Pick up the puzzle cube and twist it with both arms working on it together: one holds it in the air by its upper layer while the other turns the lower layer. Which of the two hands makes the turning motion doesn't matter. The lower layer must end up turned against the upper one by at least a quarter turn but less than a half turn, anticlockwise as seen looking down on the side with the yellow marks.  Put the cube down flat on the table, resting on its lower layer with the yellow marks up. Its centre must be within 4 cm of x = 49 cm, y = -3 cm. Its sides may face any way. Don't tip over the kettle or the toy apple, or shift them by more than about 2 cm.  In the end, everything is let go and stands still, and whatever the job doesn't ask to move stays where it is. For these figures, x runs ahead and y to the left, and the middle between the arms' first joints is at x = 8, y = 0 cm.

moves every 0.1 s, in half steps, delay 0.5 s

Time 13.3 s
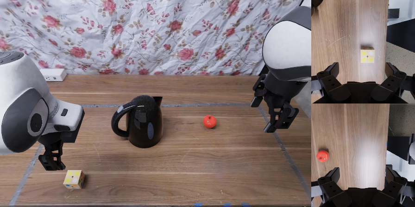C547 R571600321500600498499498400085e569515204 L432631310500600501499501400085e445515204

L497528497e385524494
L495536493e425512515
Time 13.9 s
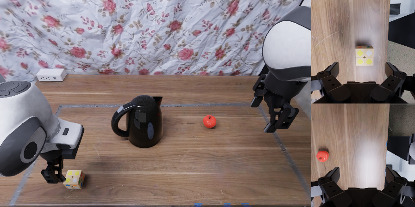C547 R571600321500600498499498400085e569515204 L428646308500600500498500400085e428513214

L496516500
L498516501e506490532
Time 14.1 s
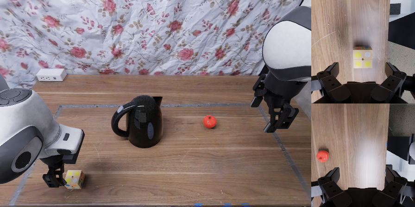C547 R571600321500600498499498400085e569515204 L428650307500600500498500400085e421514216

L496514501
L498508501
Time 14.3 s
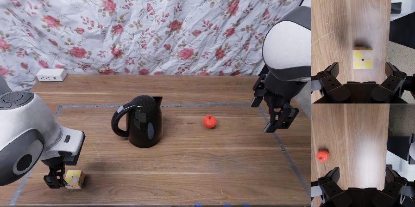C547 R571600321500600498499498400085e569515204 L428651307500600500498500400085e421513218

hold
hold
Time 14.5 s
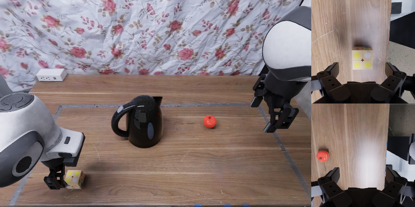C547 R571600321500600498499498400085e569515204 L427653307500600500498500400085e420513220

hold
hold
